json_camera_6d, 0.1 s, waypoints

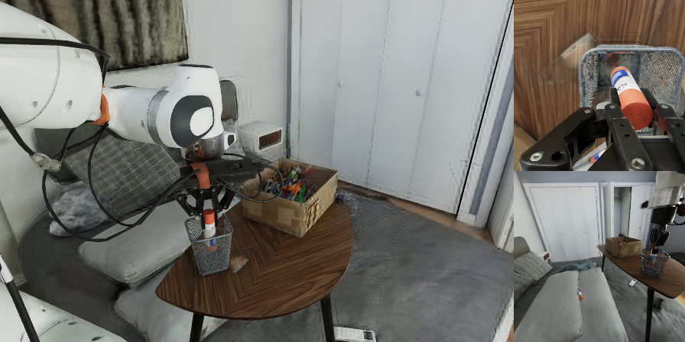R -110 117 763, 1 90 44, -94 16 -30, 26. Camera 564, -3 -89 -45
{"arm": {"position": [-0.110, 0.117, 0.763], "rotation": [0.341, 0.406, -0.848, -0.940, 0.157, -0.303], "gripper": 0.026}}

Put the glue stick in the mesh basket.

{"arm": {"position": [-0.113, 0.134, 0.772], "rotation": [0.344, 0.412, -0.844, -0.939, 0.170, -0.299], "gripper": 0.000}}
